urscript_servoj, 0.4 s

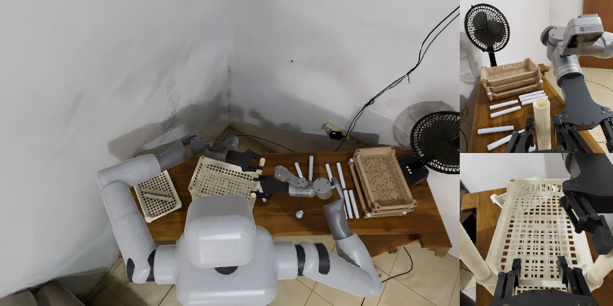R joints -21 49 15 -126 31 23 64, 298 -121 223, 22 90 -38, 97 -23 1, 48. L joints -87 28 106 -85 -85 -13 -48, 364 -145 286, -27 -96 -8, -96 27 0, 24. Camera -84 2 1246, 46 -3 -89, -3 -100 1
servoj([-0.3679, 0.8480, 0.2575, -2.1938, 0.5415, 0.4097, 1.1157]) # right
rq_move(85) # right
servoj([-1.5179, 0.4959, 1.8445, -1.4910, -1.4855, -0.2319, -0.8379]) # left
rq_move(171) # left

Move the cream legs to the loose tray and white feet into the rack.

servoj([-0.4230, 0.8915, 0.2218, -2.1634, 0.5593, 0.3215, 1.0616]) # right
rq_move(86) # right
servoj([-1.5195, 0.5026, 1.8430, -1.4936, -1.4846, -0.2315, -0.8386]) # left
rq_move(255) # left
